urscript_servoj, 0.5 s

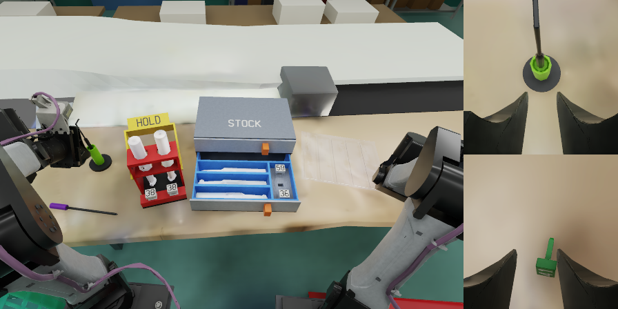R joints -29 116 52 45 37 16, 381 -549 58, 37 -89 -27, -93 -36 -7, 43. L joints 43 84 47 -4 33 26, 327 427 108, 83 3 -56, 3 -100 -1, 31. Camera -69 -6 628, 64 3 -77, 7 -100 2
servoj([-0.5142, 2.0256, 0.9038, 0.7803, 0.6411, 0.2815]) # right
rq_move(129) # right
servoj([0.7484, 1.4731, 0.8256, -0.0763, 0.5762, 0.4609]) # left
rq_move(164) # left

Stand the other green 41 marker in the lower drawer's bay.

servoj([-0.5242, 2.0448, 0.9073, 0.8018, 0.6594, 0.2792]) # right
rq_move(127) # right
rq_move(162) # left
